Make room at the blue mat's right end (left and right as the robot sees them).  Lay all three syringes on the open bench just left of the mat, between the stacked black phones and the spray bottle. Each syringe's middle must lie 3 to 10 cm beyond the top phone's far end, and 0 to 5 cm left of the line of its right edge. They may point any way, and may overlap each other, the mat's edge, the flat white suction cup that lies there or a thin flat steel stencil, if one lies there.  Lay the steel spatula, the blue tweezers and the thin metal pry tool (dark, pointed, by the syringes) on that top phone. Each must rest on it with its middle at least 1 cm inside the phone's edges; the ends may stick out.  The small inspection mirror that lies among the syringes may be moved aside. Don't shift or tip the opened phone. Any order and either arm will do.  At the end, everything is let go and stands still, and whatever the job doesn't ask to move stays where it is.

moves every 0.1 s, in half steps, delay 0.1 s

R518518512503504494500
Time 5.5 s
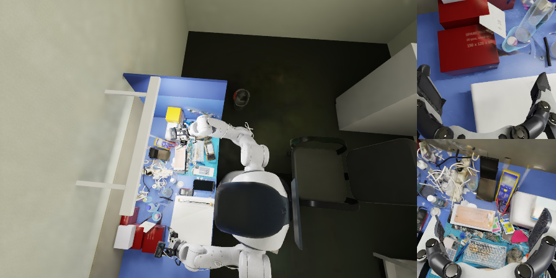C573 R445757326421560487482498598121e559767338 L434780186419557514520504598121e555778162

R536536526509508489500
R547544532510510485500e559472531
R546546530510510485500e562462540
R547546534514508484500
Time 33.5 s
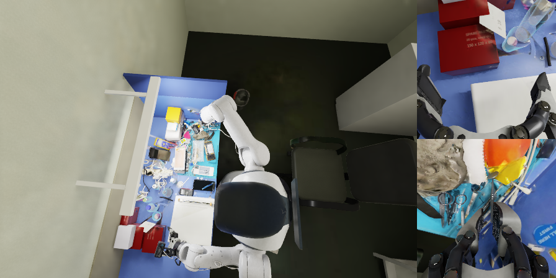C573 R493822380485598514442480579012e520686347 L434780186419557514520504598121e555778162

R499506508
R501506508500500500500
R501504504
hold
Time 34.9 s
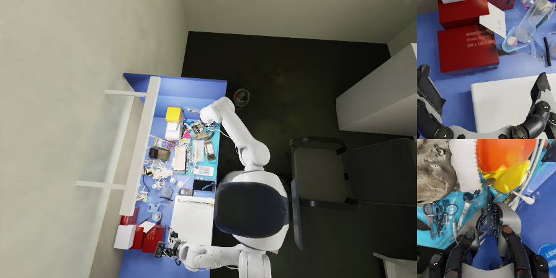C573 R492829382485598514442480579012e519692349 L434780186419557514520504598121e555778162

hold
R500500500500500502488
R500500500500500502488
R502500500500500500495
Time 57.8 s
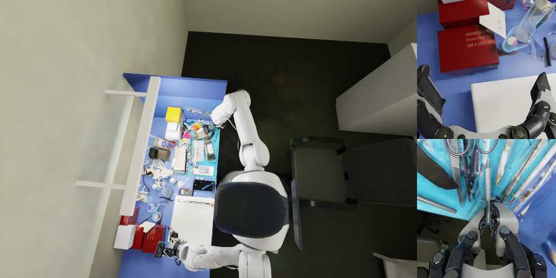C573 R518830378495599513458486590004e538689358 L434780186419557514520504598120e555778162

R497460492
R494458487
R494472489
R496488497e510490499
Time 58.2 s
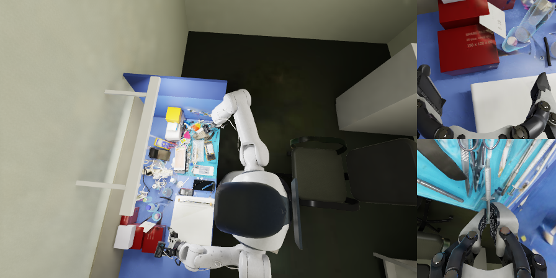C573 R518823376495599513458486590004e538684356 L434780186419557514520504598120e555778162

Re510498503
hold
hold
hold
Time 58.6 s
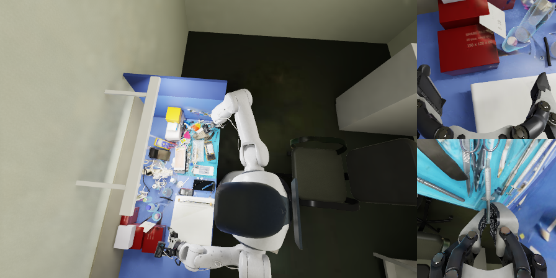C573 R517823376495599513458486590004e539682355 L434780186419557514520504598120e555778162

R489484477500498500496
R480468456498494500496
R468464442498492500496
R464468440500494500496
R463476432498494500496
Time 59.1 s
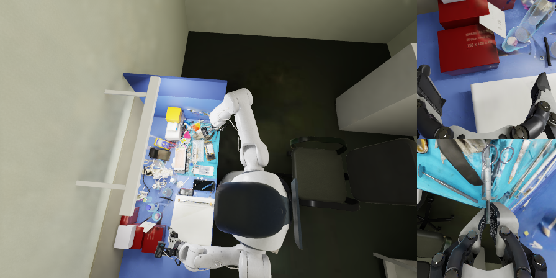C573 R513818366496599512455487588004e538678353 L434780186419557514520504598120e555778162

R463480432498492500496e501488494
R465484432498492500496e502494498
R462486430496492501496
R464490430496494501496
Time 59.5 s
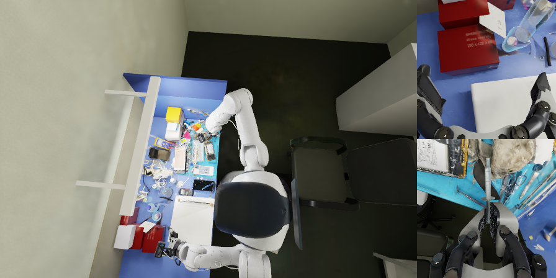C573 R507814353496599511451489586004e537676351 L434780186419557514520504598120e555778162

R465492432498494500496
R466494430498492498496
R466494430498492498496
R468496430498492498496e482516502
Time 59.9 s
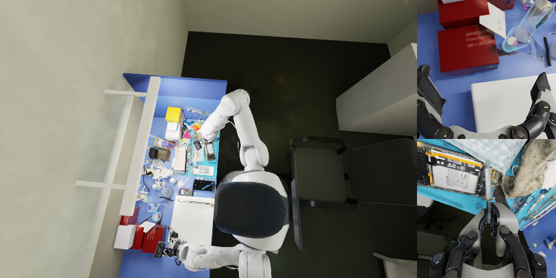C573 R500813340495599510448489585004e533677350 L434780186419557514520504598120e555778162

R468496430498492498496e482520502
R468498426496494501496
R468500428498494500496
R470502429498492498496
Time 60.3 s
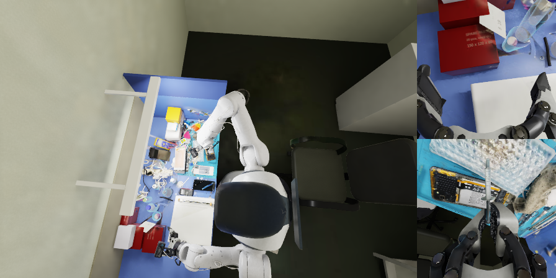C573 R494812327495600509445490583004e528679349 L434780186419557514520504598120e555778162

R468502430498492498496
R467504432498492498496
R467504432498492498496
R469506432500492498496e456522476
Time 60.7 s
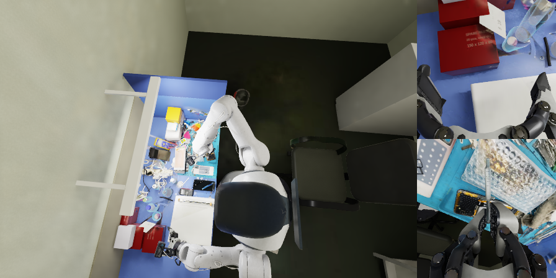C573 R487812313496600506441492580004e519682344 L434780186419557514520504598120e555778162

R468506430500492498496e456524474
R468508428498492498496
R466508430498492500496
R467510432498492500496
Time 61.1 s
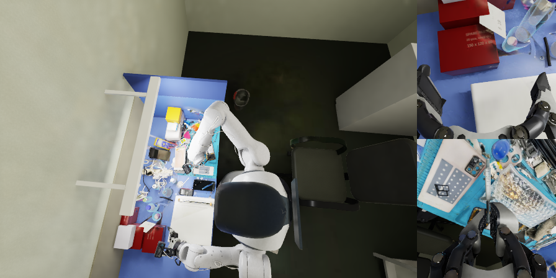C573 R481813300496600506437493578004e511686338 L434780186419557514520504598120e555778162

R469510432498492498496
R469512432500494498496
R468514430500494498496
R468518430498492498496
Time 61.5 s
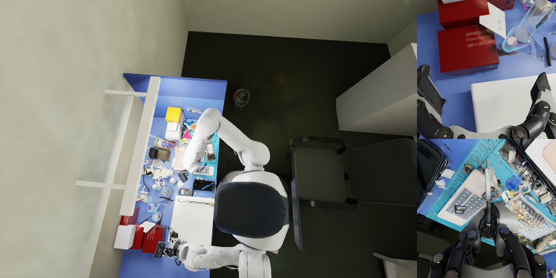C573 R475815287497600505434494575004e503690330 L434780186419557514520504598120e555778162

R468522430498492500496e464536458
R471526431498492500496e466540456
R475528437498494498496
R484520458
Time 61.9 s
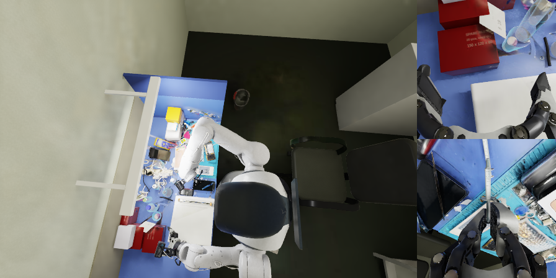C573 R469819274497600504431495572004e497696322 L434780186419557514520504598120e555778162

R490522469498496498496
R490526473
R491526475
R493518479500496500496
